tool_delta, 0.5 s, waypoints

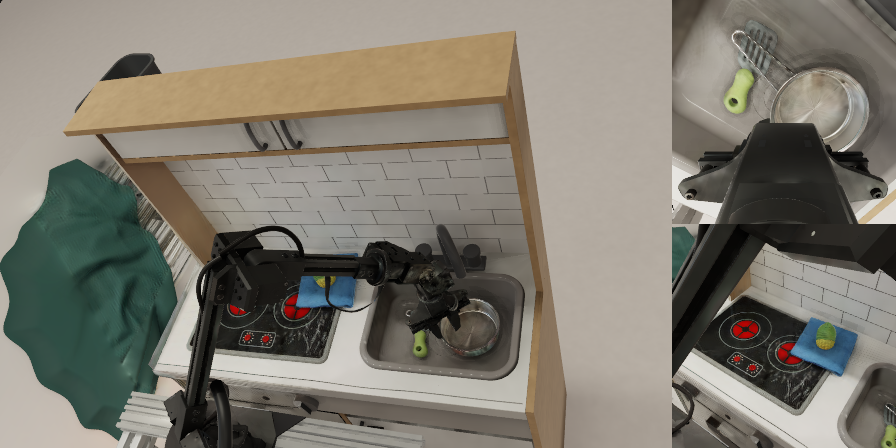R -112 849 518, 3 100 2, 94 -3 35, 22. Camera 913, -24 72 65, 95 32 0

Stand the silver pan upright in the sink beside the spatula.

R451476437501500499534
